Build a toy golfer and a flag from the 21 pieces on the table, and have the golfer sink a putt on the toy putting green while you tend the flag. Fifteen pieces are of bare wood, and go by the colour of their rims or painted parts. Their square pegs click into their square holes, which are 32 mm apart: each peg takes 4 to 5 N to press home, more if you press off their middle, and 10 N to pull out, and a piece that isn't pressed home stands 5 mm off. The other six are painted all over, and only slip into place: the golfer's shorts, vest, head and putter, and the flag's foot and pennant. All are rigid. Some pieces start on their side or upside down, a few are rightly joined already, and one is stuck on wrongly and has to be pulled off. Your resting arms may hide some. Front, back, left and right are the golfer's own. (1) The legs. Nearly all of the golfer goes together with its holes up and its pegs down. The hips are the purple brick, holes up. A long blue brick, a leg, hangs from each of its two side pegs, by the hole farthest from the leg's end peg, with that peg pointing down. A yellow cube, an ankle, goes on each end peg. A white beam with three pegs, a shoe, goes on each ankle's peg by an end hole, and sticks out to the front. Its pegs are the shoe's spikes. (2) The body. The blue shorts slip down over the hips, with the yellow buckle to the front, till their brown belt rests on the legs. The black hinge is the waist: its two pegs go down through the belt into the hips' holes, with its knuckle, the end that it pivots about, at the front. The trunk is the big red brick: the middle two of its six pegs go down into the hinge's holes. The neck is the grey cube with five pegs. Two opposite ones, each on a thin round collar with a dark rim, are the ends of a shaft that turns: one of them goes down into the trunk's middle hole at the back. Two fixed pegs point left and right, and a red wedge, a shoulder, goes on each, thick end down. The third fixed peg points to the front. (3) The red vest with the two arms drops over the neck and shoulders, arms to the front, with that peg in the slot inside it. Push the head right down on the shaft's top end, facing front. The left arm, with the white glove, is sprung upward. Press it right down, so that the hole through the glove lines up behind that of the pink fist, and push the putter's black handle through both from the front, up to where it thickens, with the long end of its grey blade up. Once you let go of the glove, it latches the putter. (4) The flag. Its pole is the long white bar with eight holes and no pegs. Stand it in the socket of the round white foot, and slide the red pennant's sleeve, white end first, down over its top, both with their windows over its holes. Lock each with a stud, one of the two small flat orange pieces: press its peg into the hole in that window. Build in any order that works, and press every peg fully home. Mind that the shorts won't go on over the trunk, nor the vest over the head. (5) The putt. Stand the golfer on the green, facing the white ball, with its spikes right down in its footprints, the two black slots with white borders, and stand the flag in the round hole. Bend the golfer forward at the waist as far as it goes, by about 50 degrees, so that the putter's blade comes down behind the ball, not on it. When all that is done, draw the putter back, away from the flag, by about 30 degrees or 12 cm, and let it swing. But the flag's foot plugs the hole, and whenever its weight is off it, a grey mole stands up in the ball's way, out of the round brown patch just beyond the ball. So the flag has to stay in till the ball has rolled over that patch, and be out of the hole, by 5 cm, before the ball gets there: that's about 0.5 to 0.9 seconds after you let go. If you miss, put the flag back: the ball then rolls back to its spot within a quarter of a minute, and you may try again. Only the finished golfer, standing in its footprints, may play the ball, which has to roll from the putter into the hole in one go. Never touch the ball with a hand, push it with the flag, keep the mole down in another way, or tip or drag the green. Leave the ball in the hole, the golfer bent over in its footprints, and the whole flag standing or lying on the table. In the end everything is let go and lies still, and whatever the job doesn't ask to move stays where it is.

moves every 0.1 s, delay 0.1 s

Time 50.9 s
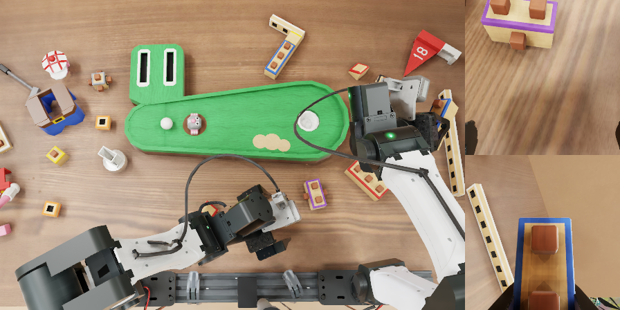C573 R597674320587537533547418468031 L526717282565572523536498407097

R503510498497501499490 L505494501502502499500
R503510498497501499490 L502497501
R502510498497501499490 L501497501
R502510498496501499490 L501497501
